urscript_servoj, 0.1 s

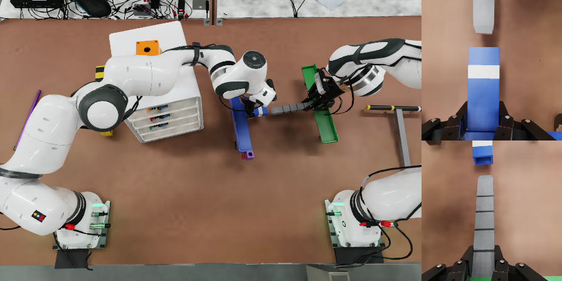R joints 3 10 4 -144 49 142 -129, 430 -391 66, -7 48 -87, 100 9 -3, 30. L joints -32 63 -45 -68 43 118 6, 401 -137 69, 0 -8 -100, -99 -12 1, 39. Camera -98 20 1039, 36 0 -93, -1 -100 -1
servoj([0.0587, 0.1667, 0.0742, -2.5067, 0.8529, 2.4779, -2.2501]) # right
rq_move(170) # right
servoj([-0.5545, 1.1073, -0.7912, -1.1830, 0.7581, 2.0662, 0.1097]) # left
rq_move(143) # left

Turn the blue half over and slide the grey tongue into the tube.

rq_move(254) # right
servoj([-0.5544, 1.1065, -0.7901, -1.1840, 0.7584, 2.0712, 0.1043]) # left
rq_move(255) # left
